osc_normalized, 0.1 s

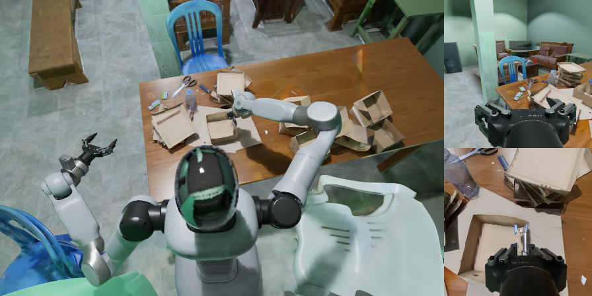R 600 -118 107, 37 11 -92, 28 -96 0, 20. L 421 474 261, 90 -34 -28, -35 -94 1, 102. Camera -172 -22 1254, 46 -2 -89, -4 -100 0

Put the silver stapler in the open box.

[-0.044, 0.104, -0.021, -0.008, 0.002, 0.113, 0.81, 0.000, 0.000, 0.000, 0.000, 0.000, 0.000, -1.00]
